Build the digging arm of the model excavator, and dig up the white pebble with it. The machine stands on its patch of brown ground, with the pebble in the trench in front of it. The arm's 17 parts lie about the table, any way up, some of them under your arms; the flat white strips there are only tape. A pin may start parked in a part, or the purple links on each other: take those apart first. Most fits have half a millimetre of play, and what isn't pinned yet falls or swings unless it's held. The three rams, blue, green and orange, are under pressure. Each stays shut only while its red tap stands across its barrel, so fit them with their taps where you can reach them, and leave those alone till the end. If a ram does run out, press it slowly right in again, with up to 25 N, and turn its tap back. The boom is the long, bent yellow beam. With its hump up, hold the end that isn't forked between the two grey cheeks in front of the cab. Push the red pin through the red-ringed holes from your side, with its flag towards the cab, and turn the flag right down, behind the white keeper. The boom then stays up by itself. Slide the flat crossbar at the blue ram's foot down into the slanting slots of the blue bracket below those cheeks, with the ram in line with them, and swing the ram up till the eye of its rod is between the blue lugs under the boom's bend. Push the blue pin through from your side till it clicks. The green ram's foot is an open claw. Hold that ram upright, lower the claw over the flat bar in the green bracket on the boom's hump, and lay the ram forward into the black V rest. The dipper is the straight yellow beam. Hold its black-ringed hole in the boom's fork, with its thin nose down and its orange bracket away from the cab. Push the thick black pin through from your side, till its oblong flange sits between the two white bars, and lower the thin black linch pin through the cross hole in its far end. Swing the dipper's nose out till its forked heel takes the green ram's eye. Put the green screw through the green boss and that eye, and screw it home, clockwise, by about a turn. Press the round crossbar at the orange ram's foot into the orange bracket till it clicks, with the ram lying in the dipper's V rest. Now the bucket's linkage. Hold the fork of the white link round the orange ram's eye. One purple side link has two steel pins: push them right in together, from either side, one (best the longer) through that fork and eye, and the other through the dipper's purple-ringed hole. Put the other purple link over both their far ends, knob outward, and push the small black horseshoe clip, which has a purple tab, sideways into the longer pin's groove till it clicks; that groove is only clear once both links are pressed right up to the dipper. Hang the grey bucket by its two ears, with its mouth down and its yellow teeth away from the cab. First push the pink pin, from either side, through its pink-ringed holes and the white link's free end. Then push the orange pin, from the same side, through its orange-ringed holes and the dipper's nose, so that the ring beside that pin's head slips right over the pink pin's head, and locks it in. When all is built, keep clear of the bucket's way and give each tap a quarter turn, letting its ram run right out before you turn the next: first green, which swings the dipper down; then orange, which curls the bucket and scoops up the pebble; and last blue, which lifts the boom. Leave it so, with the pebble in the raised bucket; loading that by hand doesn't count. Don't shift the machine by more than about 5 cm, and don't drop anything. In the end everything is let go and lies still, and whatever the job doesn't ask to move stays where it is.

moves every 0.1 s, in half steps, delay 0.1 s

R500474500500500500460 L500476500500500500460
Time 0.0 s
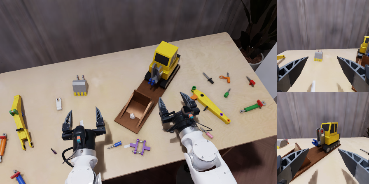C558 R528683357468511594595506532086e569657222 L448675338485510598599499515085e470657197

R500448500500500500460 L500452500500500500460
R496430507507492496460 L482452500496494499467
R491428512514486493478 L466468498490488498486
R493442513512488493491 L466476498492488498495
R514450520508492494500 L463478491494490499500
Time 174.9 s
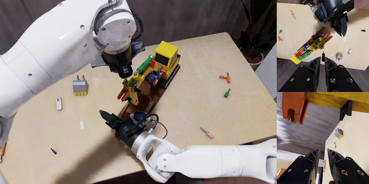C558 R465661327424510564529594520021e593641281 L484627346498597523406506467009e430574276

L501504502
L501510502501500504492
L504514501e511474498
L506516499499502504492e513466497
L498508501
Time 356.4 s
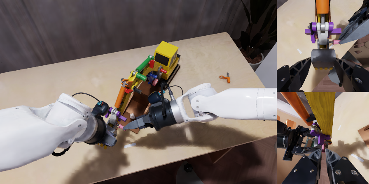C558 R485663313408535484526587541010e608599297 L470665310518595525585498448056e408564247

R495500503
R497500503
R497500503
R495500505
R495500505
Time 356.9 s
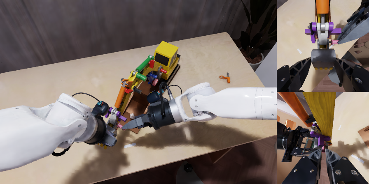C558 R485663313408535484526587542010e607599298 L470665310518595525585498448056e408564247

R495500505
R495500505
R495500503
R495500503
R495500503
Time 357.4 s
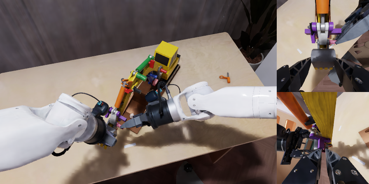C558 R483663314408535484526587541010e606599299 L470665310518595525585498448056e408564247

R495500503
R497500503
hold
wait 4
R500498502500500502514
R500498502500500502509
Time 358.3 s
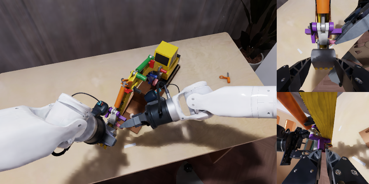C558 R483663314408535483526587541011e605599299 L470665310517595526585498448056e408564247

R500500502500500500505
hold
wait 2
R524492504
R548484507
R559486518503502495500
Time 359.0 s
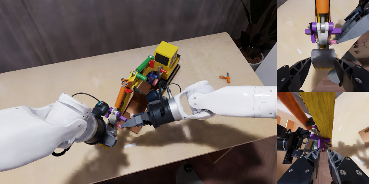C558 R486662315408534483525588541019e607599298 L470665309518595525585498447056e408564247

R561494521504504493500
R557506530507508489512
R555518536508510485512
R553520537508512483506 Le507490504
R552522539508514483500e525500473 Le507490504
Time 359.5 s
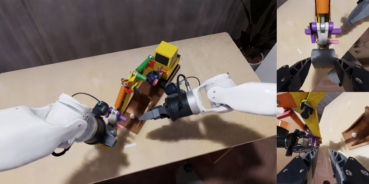C558 R501663322411544491536583543029e616595291 L470665310518595526585498448056e408564247

R550522539508514483500e522504474 L497502497505500497490
R548524540506516485500 L497504495510500492490
R548524540506518485500 L497508493515500489490
R550524543508518485500 L499508494517500488490
R548522542508518485500 L500508492518500486490
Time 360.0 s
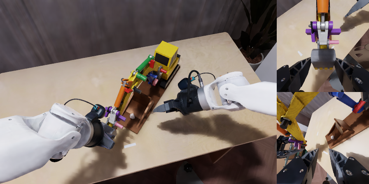C558 R515671334419558509556572541029e621594286 L470666310524590536585499447056e404567240

R547524544508518483500 L499508494518498486490
R548522542508518485500 L500508492517498488490
R550522543506520485500 L500508492517500488490
R553524543506520485500 L500506492508500492490
R552522541508518485500 L499504494
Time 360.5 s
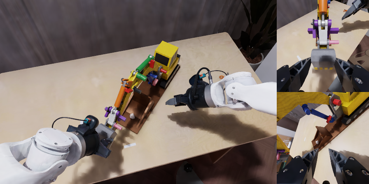C558 R526676344430568524571561535029e623594283 L469667309532581549585498447056e400574231

R554522540506520485500
R554522540506520485500
R557520538506520485500e507510489
R557520536506520485500e507512489
R557518536506520485500
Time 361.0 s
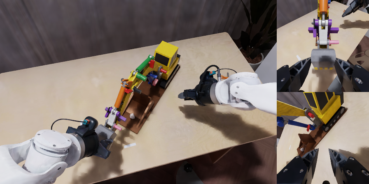C558 R540682355446575539584548523029e624595282 L469667309533581549585498447056e399575230

R558518534506520485500
R560518535506520485500
R561518531506520485500
R561518527506520485500
R562518525506520485500
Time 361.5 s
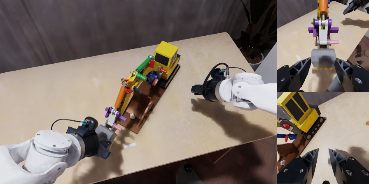C558 R556686364466578552593535509029e624596281 L469667309533581549585498447056e399575230

R564518525504520484500
R562516525504518484500
R562514525506520485500
R564514523506520483500
R565514521504518482500
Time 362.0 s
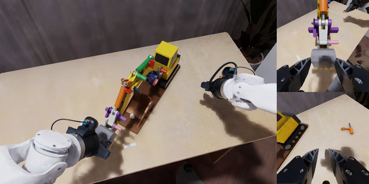C558 R573690371488579560597521492029e623597282 L469667309533581549585498447056e399575230

R565514521504518484500e498518500
R565512521506518485500e496520499
R561510519506518485500
R536506513504510491500
R528504511504508493500
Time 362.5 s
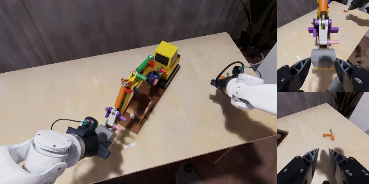C558 R589692377510576564597508476029e622600283 L469667309533581549585498447056e399575230

R534506512504508491500
R534506512504508491500
R529506509502508492500
R516504504
R511506505
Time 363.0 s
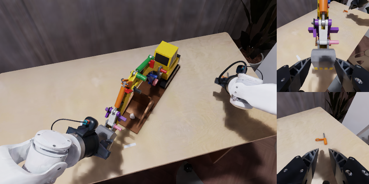C558 R596693380518574565596503471029e620601285 L469667309533581549585498447056e399575230

R511508507500502498500
R511508507
R511508507501502496500
R513508507
R510510509501502496500
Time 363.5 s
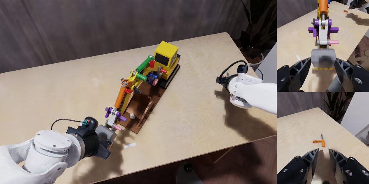C558 R598695382521573565595501469029e619602286 L469667309533581549585498447056e399575230

R507506504
hold
hold
hold
R503508507498496501500
R504514517493494503500
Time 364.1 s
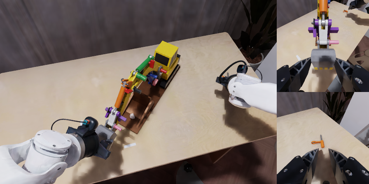C558 R599696383521572566595500469029e618602287 L469667309533581549585498447056e399575230

R509518525489494502500
R508520529489492504500
R508518529495496503500
R510518527
R504520517
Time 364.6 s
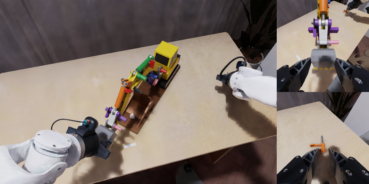C558 R601701389516577561597500474029e614604290 L469667309533581549585498447056e399575230

R505518512
R503510505
hold
R500500500500500500471
R500500500500500500471
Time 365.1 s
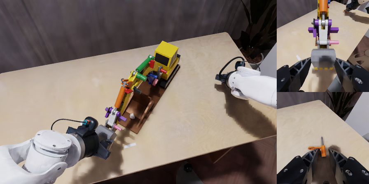C558 R601704391517577561596500474022e611606292 L469667309533581549585498447056e399575230

R500502500500500500485
R500502500498500500489
R500500498498500500489
R499500498500500500489
hold
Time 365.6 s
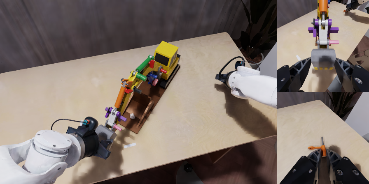C558 R601704391517577561596500474013e611606292 L469667309533581549585498447056e399575230

hold
hold
hold
R499484494
R499466487
R495452488
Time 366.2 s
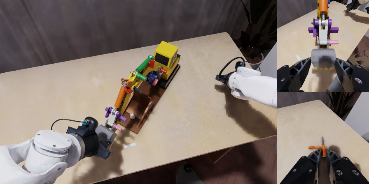C558 R601701389517578561596499473012e613605291 L469667309533581549585498447056e399575230

R492446490
R492464498
R493486504
R495496503
R498496501
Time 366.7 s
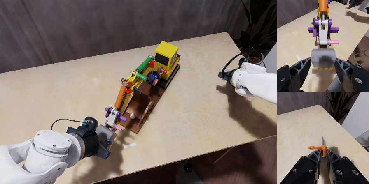C558 R601695387517577561596500473012e617601289 L469667309533581549585498447056e399575230

R498496501
R499496504
R499496504
R499496504
R499496504
R499496504
R499496504
R499496504
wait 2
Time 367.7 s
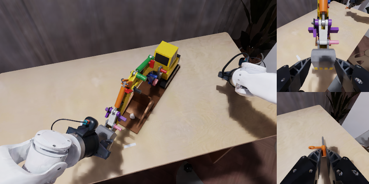C558 R601694387517577561596500474012e617601288 L469667309533581549585498447056e399575230

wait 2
R478492489499498504490
R456484477499496506490
R445480471500496508490
R444480468500496508490
R445480464500494510490
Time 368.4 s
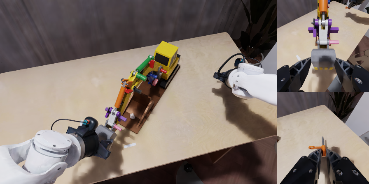C558 R592691383512578561597504476012e619600287 L469667309533581549585498447056e399575230

R443478464499494512490
R448480461497494512490
R446482460499492512490
R448482459499494512490
R447482457497494514490
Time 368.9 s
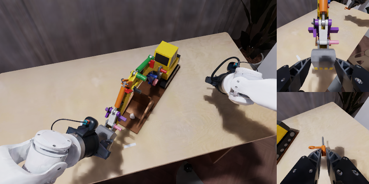C558 R578686373500579561597513482012e623598282 L469667309533581549585498447056e399575230

R446482459499492514490
R448482459499490514490e516504477
R449486455496490516490e516504475
R449488453496490518490
R450490451496490518490
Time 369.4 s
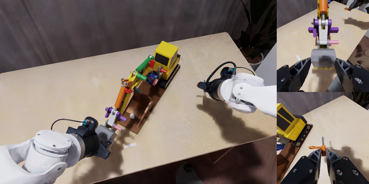C558 R564681363485579559596526490012e626597277 L469667309533581549585498447056e399575230

R451488454496490518490
R451488454493488519490
R451488454493488521490
R452488452493486521490
R450490449493486521490
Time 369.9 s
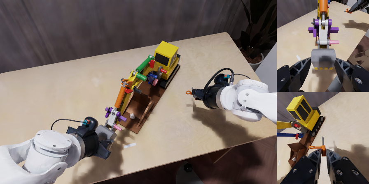C558 R550678352464577553590543499012e629595273 L469667309533581549585498447056e399575230

R452490452493486521490
R452492452491484522490
R454494452490484524490
R454494450490482524490
R452496450488482524490
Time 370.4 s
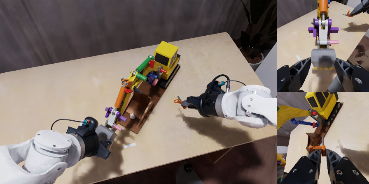C558 R536674340441570540578562509012e630595270 L469667309533581549585498447056e399575230

R454496452488482524490
R451496454488480526490
R451498454488480526490
R453498456488480526490
R453500454488478526490
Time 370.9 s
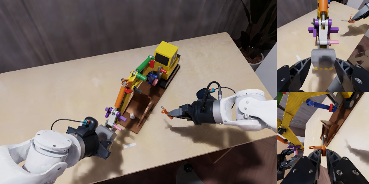C558 R522671328419555521558580515012e629597272 L469667309533581549585498447056e399575230

R451500456488478524490
R450502457486480523490e480538522
R448502459486480523490e476544523
R448500461488480524490
R446500460489480522490
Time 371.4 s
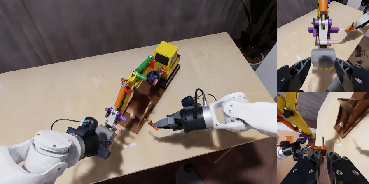C558 R507669315406532495531594515012e623605279 L469667309533581549585498447056e399575230

R449504465490484518490
R470506479493490511490
R476506482494492507490
R471506483494492507490
R470504479494492507490
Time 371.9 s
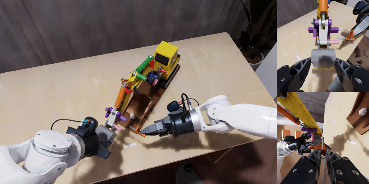C558 R498669310404522484520597513012e617612285 L469667309533581549585498447056e399575230

R477506484497494505490
R488504489
R491504496498498501490
R488504499
R486504499
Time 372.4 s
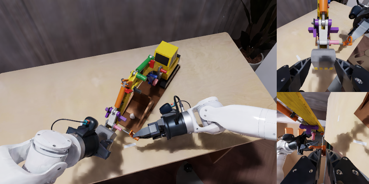C558 R493669308404518480515598511012e613615287 L469667309533581549585498447056e399575230

R485504501498500501490
R485502503
R485502501498498501490
R492502500e494514499
Re499510494
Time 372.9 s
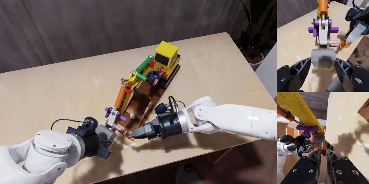C558 R489669308404516478514598510012e610617289 L469667309533581549585498447056e399575230

hold
hold
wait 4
R500500502502502500490
R497500505 L502500500
R497498503501500502490
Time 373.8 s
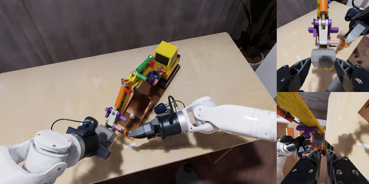C558 R489670308404516479514598511012e610618288 L469667309533581549585498447056e399575230

R497498503
R495498503
R495498503
R495498503
R495498505
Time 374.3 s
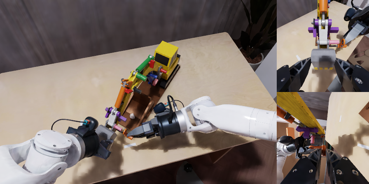C558 R488670309403516479513598511012e609618289 L469667309533581549585498447056e399575230

R495498505
R495498505
R495496505
R494496507
R492496506
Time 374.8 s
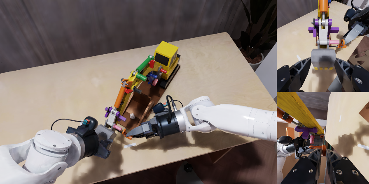C558 R488670309404516479514598511012e608619289 L469667309532581549585498448056e399575230

R492496506
R492494508 L505500497
R492494508 L505500497
R492494508 L505500495
R492494508 L507500496
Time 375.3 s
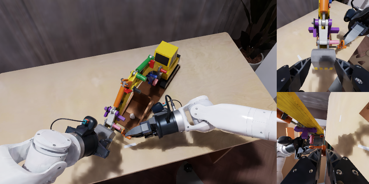C558 R487670309404516478514598511012e608619289 L468667309532581550585499448056e399575230

R491494510 L507500496
R491492510 L508500494
R491492510 L510500494
R500500500500500500490 L500500500500500500490
hold
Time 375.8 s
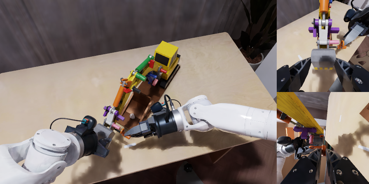C558 R486670309404516478514598510012e607619290 L468668310531581550586499448056e399575230

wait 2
R502496499501502502490 L500500498500504500490
R507494497505504505490 L500500500500508500490
R504494499505504505490
R502492500 L496502499
R498494501 L494502501
R495496503 L494502501
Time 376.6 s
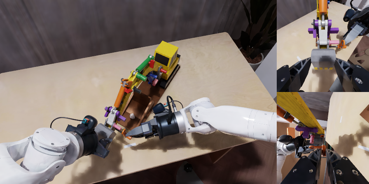C558 R487670309403514480512598513012e608619289 L469667310534581549584499445056e399574230

R495496505 L494502501
R493496504 L496502501
R492496506 L496502501
R494496507
R494496507
